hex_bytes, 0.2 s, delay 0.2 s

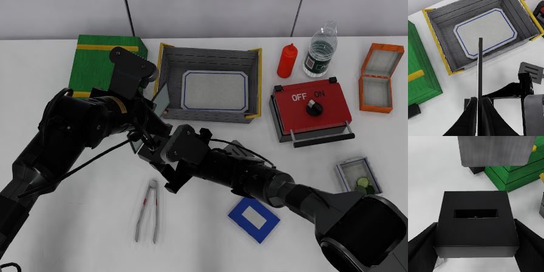R -82 839 356, -75 52 42, 49 0 87, 60. L -97 680 375, 29 80 53, 87 1 -50, 3. Camera 924, 0 90 43, 100 0 0

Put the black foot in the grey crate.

7FD8038037F97F88078128017FD7FB800800800FFF
